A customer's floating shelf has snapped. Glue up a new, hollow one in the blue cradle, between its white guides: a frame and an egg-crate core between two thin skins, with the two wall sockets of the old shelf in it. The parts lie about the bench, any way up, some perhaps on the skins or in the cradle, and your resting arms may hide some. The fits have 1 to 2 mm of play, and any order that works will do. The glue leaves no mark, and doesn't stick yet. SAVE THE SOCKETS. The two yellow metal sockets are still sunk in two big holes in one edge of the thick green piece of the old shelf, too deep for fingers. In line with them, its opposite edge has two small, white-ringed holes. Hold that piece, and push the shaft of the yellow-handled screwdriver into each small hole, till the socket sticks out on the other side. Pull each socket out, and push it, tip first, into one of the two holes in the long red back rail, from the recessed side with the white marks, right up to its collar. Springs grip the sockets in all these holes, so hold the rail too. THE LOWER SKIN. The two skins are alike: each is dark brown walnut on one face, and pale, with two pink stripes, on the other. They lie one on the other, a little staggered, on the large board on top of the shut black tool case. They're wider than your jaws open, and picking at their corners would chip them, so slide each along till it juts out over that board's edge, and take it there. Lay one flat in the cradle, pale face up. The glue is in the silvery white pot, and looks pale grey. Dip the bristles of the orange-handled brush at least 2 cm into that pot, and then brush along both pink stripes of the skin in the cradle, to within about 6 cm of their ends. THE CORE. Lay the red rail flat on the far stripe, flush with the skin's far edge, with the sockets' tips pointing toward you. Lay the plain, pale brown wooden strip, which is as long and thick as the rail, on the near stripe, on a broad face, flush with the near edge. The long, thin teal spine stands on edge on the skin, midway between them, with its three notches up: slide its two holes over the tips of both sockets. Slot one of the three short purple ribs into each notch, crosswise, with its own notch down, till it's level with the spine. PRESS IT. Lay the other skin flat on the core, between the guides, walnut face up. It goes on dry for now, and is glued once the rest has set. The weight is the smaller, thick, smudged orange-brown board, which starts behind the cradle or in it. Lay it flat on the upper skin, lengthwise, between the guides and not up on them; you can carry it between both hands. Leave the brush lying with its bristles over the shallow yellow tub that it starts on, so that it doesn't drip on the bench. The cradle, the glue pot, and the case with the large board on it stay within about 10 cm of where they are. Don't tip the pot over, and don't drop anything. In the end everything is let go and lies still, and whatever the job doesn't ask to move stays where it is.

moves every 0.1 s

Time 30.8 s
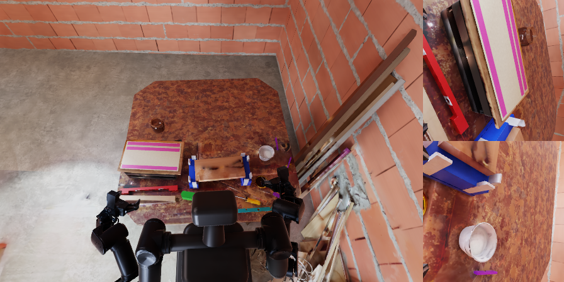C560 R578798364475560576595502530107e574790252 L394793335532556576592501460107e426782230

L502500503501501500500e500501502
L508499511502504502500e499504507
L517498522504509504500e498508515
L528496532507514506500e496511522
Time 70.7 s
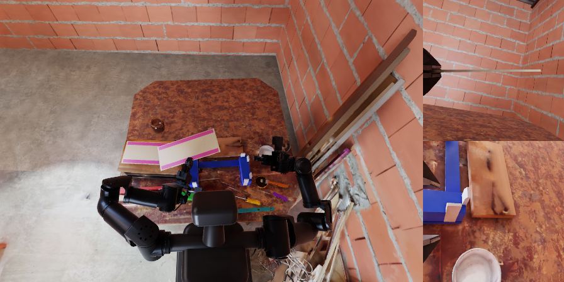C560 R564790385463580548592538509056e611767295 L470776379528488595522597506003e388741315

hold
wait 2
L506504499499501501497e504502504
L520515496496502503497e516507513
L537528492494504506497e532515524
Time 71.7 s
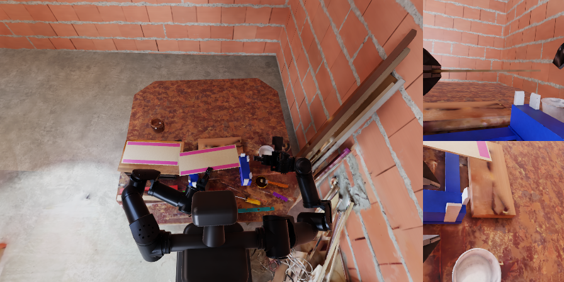C560 R564790385463580548592538509056e611767295 L500794369540506591506599490003e413751330

L552518471496508507497e550516510
L533509480497505504497e531509505
L513503492e513504501
L503501499
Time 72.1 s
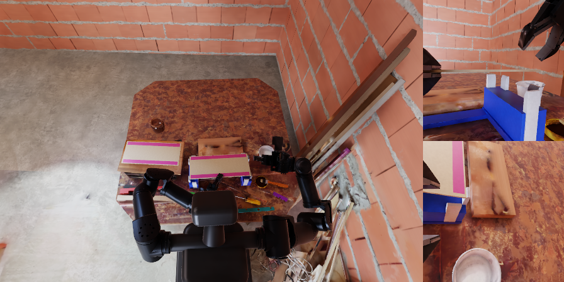C560 R564790385463580548592538509056e611767295 L512797363545512589501599486004e425755332

hold
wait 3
L501504500
L502508501501500500497
L501511500
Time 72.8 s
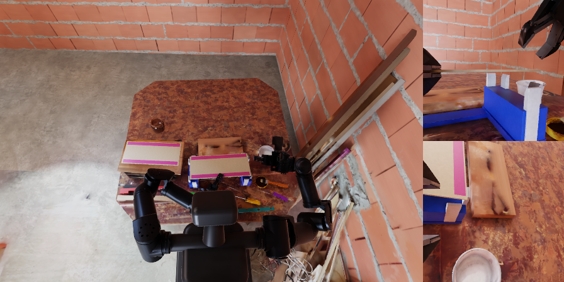C560 R564790385463580548592538509056e611767295 L512799364545511589500599488004e426756332

L500512499
L500511499e498509494
L500511499e498510493
L498514498
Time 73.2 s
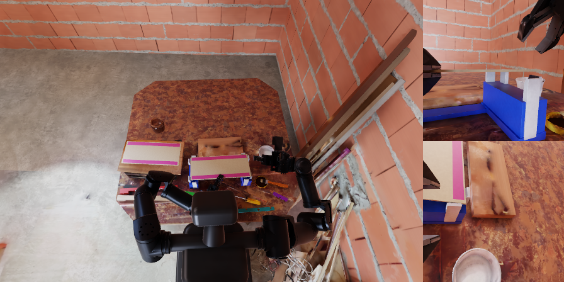C560 R564790385463580548592538509056e611767295 L513802364545510589501599489004e426758331

L498515499
L498517499
L498518499
L498513499
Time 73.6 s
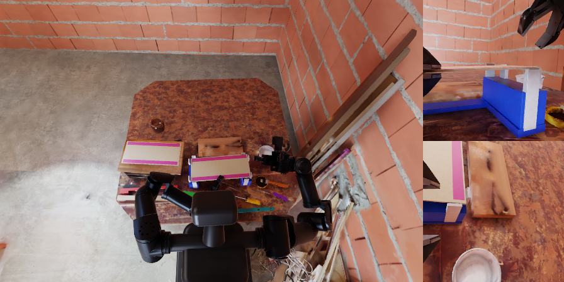C560 R564790385463580548592538509056e611767295 L513806364545509589502599489005e426760330

L498508500
L498506500499500501514
L498506500499500501510e498504497
L498503499499500501507e498504497
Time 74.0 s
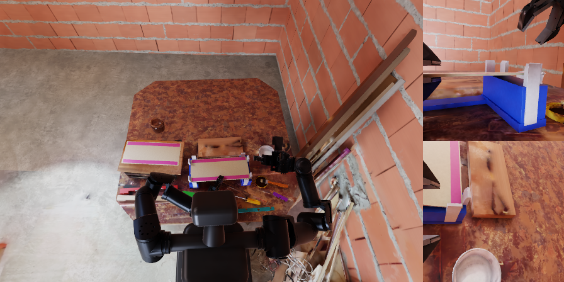C560 R564790385463580548592538509056e611767295 L512808364545510589501599488014e426761329

L498502499
hold
hold
L500501500499500500500
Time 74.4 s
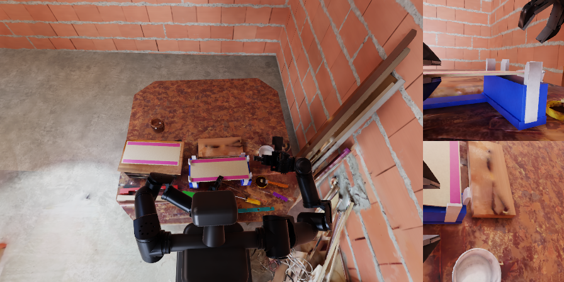C560 R564790385463580548592538509056e611767295 L512808363545511589500599487014e426761329

L500503500497500500500
L500503499496500500500
L500502499496500500500
L500502500496500499500
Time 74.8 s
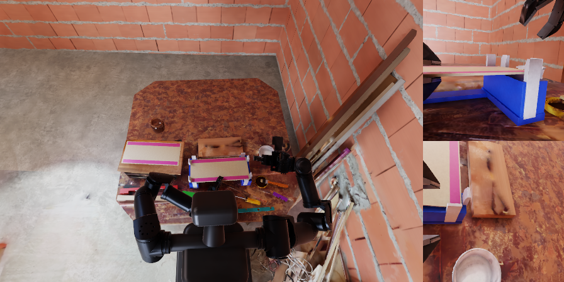C560 R564790385463580548592538509056e611767295 L512810363545515588501598482014e425760329

L500503500496500499500
L499504499496500500500
L500504498496500500500
L500505494
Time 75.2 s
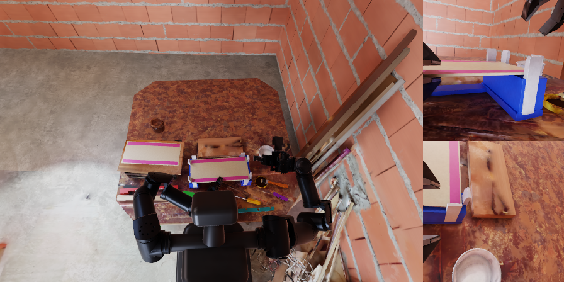C560 R564790385463580548592538509056e611767295 L512811363545519587501597478014e425760329

L500505491
L500505492
L501502492
L501500491
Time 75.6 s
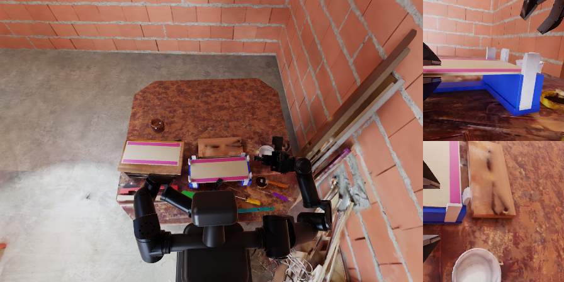C560 R564790385463580548592538509056e611767295 L512812360545520587501597477014e425761328

L501500490
L501500491
L501500492
L501497490
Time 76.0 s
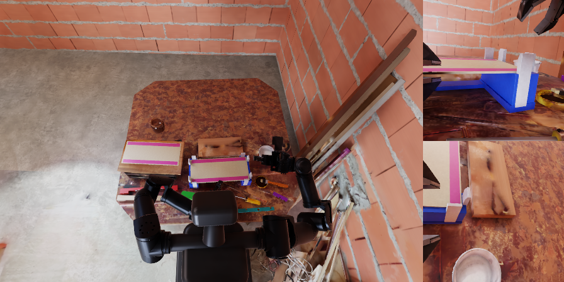C560 R564790385463580548592538509056e611767295 L512811357545520587501597477014e425763327

L501493488
L502491487
L501492489
L501496494
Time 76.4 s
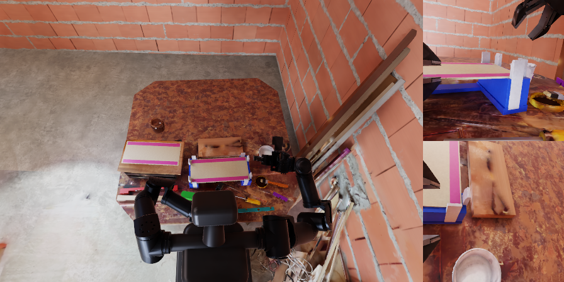C560 R564790385463580548592538509056e611767295 L513808353545520587502597477014e425765325

L500500498
hold
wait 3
L500501499498499500500e499502498
L503500498495498496500e497507494
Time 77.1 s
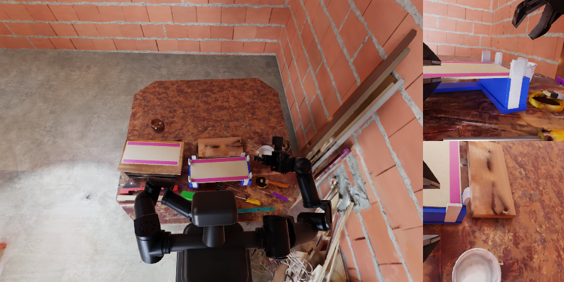C560 R564790385463580548592538509056e611767295 L513808353545521587503597475014e425767324

L508498497492497491500e494512488
L509497497489495487500e492518481
L509495498486493484500e490522475
L507493500484492482500e487524468
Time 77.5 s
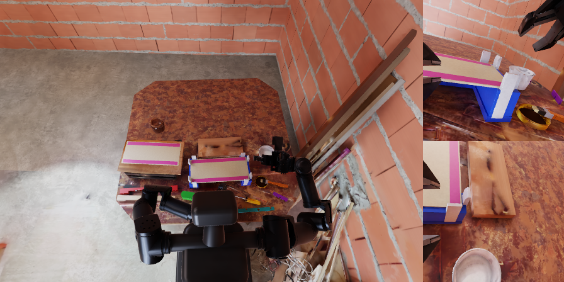C560 R564790385463580548592538509056e611767295 L517806352543526586523589461014e421773316

L504489505485492480500e485525462
L496487510486491480500e482524457
L486487515487491481500e480521452
L476485519490491483500e478517448
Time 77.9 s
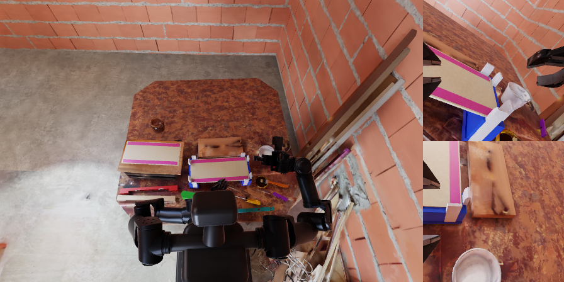C560 R564790385463580548592538509056e611767295 L515800358542528586551571452014e415782299

L465486520493492486500e477513446
L457487519496493490500e476507445
L450490517498494495500e477502446
L447490513500496499500e477496447
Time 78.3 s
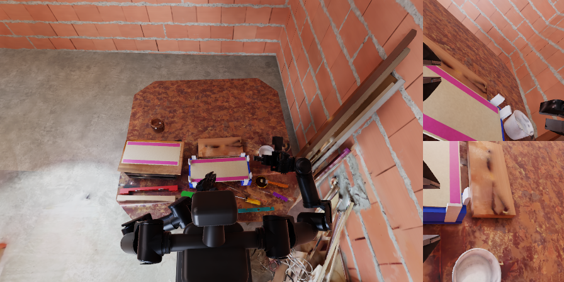C560 R564790385463580548592538509056e611767295 L497793365539526588562563454014e406784277

L445492508502497503500e477491450
L447494502502499507500e478487455
L452495497501500509500e480485460
L459495495501501511500e483484466
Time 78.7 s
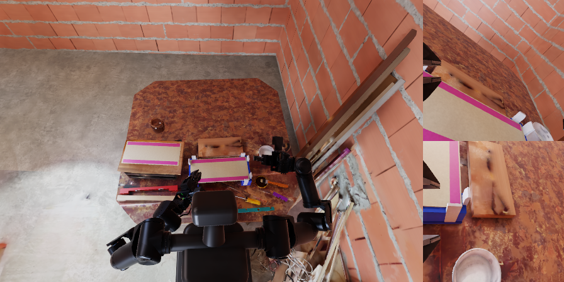C560 R564790385463580548592538509056e611767295 L480790365536527589557569456014e399780261

L466496494501502511500e486484472
L474498493501502510500e488486478
L481499494500502508500e491489484
L489500496500502504500e495493490
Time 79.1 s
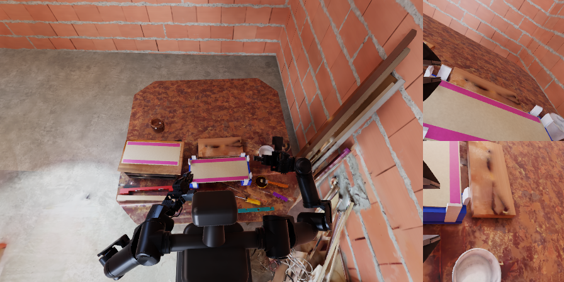C560 R564790385463580548592538509056e611767295 L469789362536532588544577454014e394774252

L495499499e497497496
L498500500
hold
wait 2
R506501501502502503500
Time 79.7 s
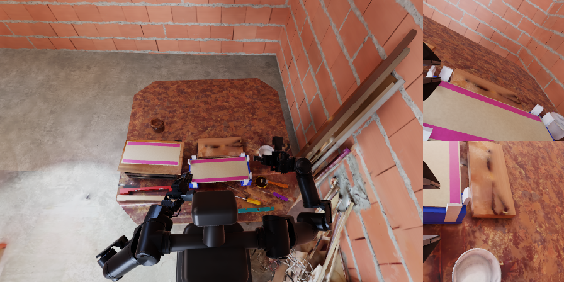C560 R564790385463579548592538508056e611767294 L468789362536532588543578454014e394774251

R512502501503505505500
R520506497505507508493
R526509494508508511493e495514464
R531512489509505510492e496512458
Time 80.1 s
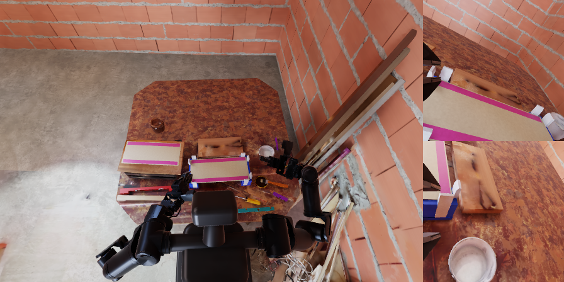C560 R573792385457569559587549506050e609772284 L468789362536532588543578454014e394774251

R534515484510502506495
R527513486508502505500
R524513484509498502500e505494460
R526514483512493499500e514484455
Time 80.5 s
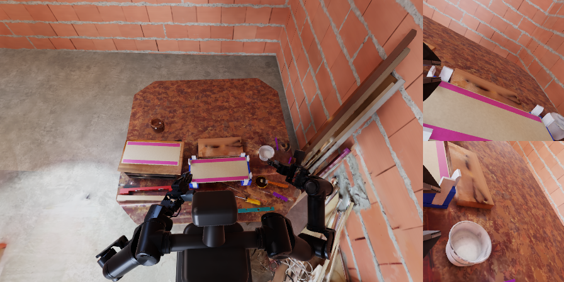C560 R585795381452555569583553516046e609774270 L468789362536532588543578454014e394774251

R520515482506494497500
R516515483505492497493
R518512485510488496493
R520517482509486495500
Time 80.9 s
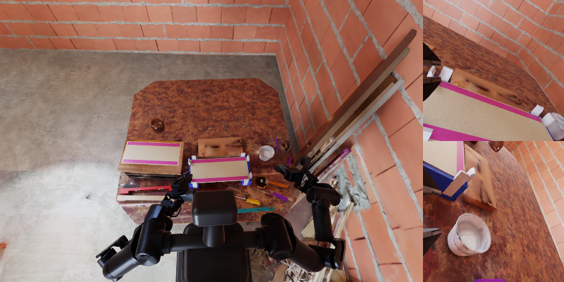C560 R592799376444547568582545536040e614767260 L468789362536532588543578454014e394774251

R517518482507486494500
R515517484506486494500
R514516485506485494500
R513515487506485494500
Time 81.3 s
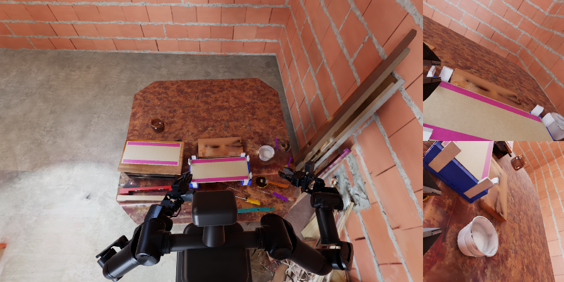C560 R598804370433544559574533559040e617762257 L468789362536532588543578454014e394774251

R512514488506485494500
R511513489506485494500
R510512490506484495500
R509511491506484495500
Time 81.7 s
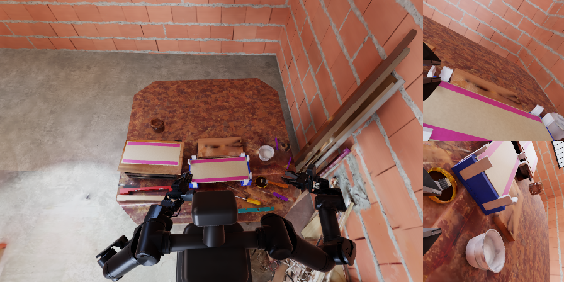C560 R602809365423545546559521578040e619761261 L468789362536532588543578454014e394774251

R509511492506485494500
R507511492506484494500
R506511492506484495500
R504506497504492497500
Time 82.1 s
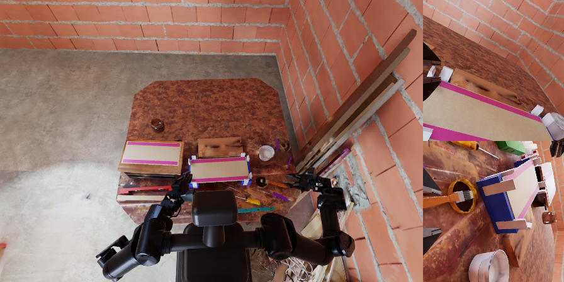C560 R605813361418547532541510591040e619762268 L468789362536532588543578454014e394774251

R503505499503493497500
R502506495503490497500
R503506497503491497500
R502504499502495498500
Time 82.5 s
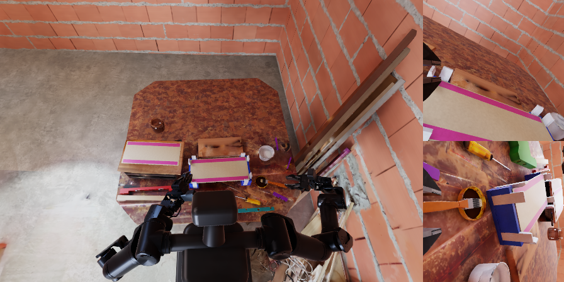C560 R606816359416549524530504595040e619763272 L468789362536532588543578454014e394774251

R500503500502496499500
R499504498502495499500
R499505498502495499500e503496508
R500505498502495498500e504495508
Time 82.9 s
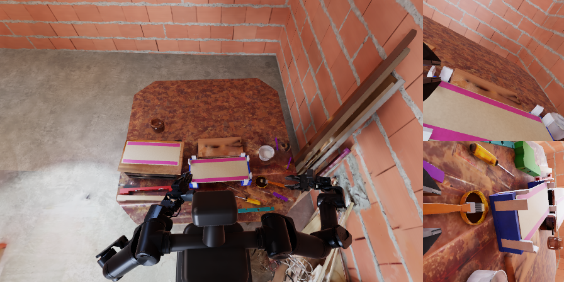C560 R606817358416550520523501597040e618763275 L468789362536532588543578454014e394774251

R502505496501495497500
R500503498501496499500
R500501500
hold
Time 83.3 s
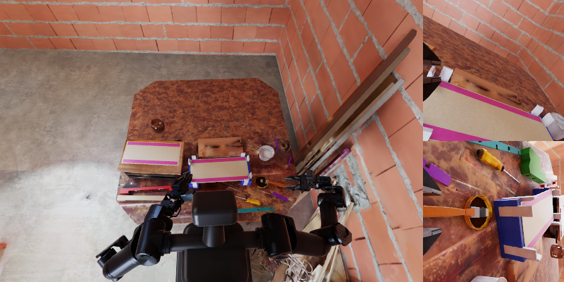C560 R606818357416551516519500598040e618763277 L468789362536532588543578454014e394774251

hold
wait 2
R495507501
R492514501499501500500
R490515501
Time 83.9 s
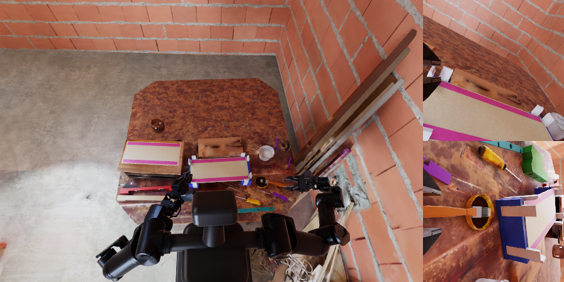C560 R604822357416552516519500598040e617764278 L468789362536532588543578454014e394774251

R492514501
R493512502
R493511503e499501507
R496506502500500501460e501498505
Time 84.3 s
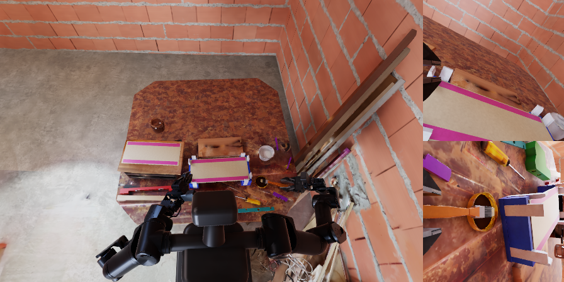C560 R601827358416551517520500598033e616766279 L468789362536532588543578454014e394774251

R500502500500499500460
R501499501500500500474
R501499501500500500484
R501499500500500500484
R501499501500500500484
R501492500
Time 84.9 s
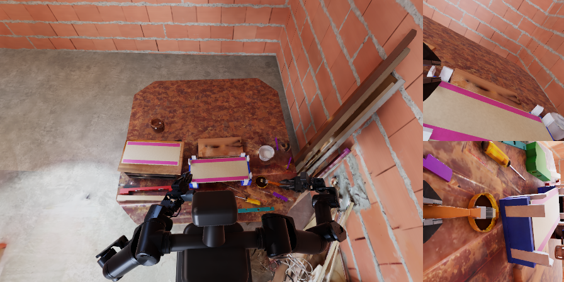C560 R601826358415551516519501598017e616765280 L468789362536532588543578454014e394774251

R500484500
R501476499
R501473498
R501484498
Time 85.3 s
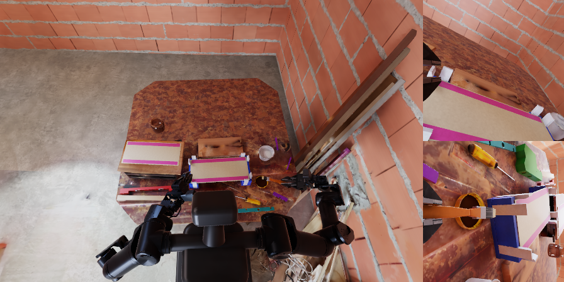C560 R601817358415551517519500598017e620760276 L468789362536532588543578454014e394774251

R500496498
R499501498
hold
hold
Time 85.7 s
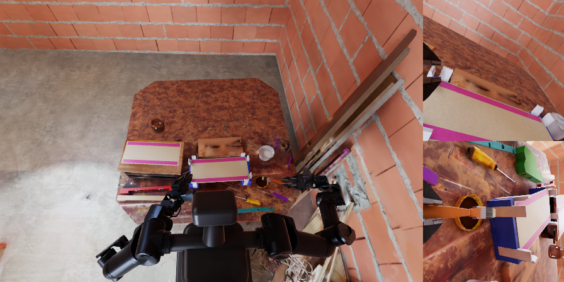C560 R601817358415551516519501598017e621758275 L468789362536532588543578454014e394774251

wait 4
R502494504498501496490
R504489508496501493490
R506482511494500489490
R506480513492501487490
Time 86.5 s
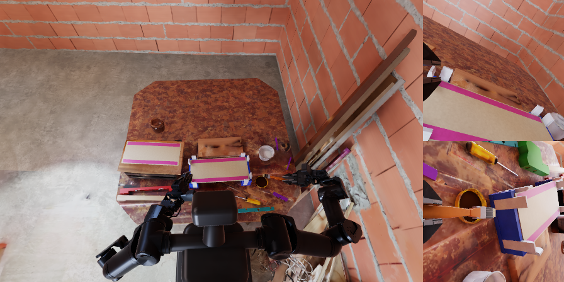C560 R603812362422561514522505597017e625751276 L468789362536532588543578454014e394774251

R506476515491500485490
R505476516490500484490
R504475518491500483490
R503475519491499483490
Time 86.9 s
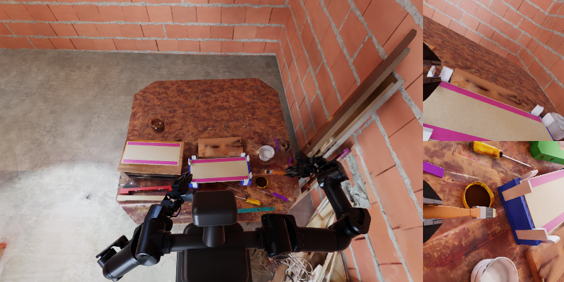C560 R605805367437577506526513596017e629739281 L468789362536532588543578454014e394774251

R501474521492499484490
R499471525493499485490
R496470527493498486490
R494471529494497486490
